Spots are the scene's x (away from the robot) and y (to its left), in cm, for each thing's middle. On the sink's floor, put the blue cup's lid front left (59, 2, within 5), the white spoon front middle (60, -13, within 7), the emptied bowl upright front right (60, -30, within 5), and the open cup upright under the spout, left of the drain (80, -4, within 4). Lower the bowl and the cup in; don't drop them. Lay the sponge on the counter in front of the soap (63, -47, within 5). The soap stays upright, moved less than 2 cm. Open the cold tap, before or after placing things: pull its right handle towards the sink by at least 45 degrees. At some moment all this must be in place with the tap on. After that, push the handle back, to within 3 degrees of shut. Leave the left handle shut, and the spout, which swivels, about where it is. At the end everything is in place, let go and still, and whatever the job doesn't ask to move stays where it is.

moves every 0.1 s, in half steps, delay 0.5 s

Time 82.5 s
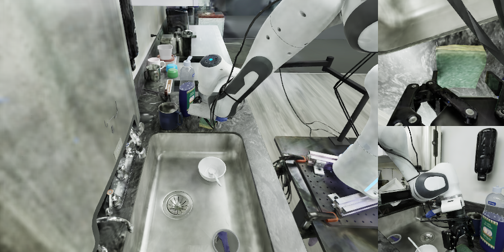C538 R526645442505594534405494531081e590513358

R534504414474486493500
R531504412473486495500
R530506409472486494500
R529508398467482494500
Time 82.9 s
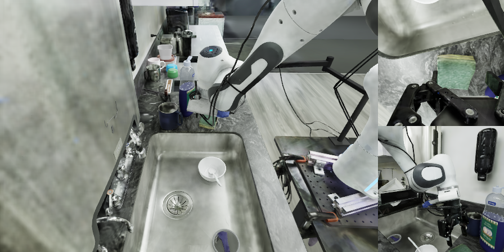C538 R524640433503596528403496526081e596507357

R528504417473486495500
R529502416473486495500
R530504409472484497500
R532508397470482498500
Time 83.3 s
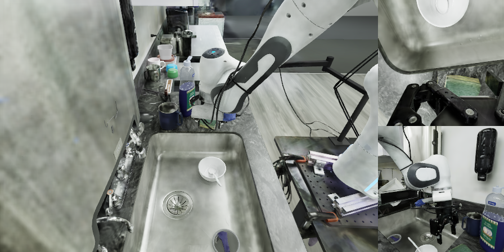C538 R526642421504598518401501517081e599504359

R530502418474488498500
R530502417474486498500
R531504412471484498500
R532506406471484498500
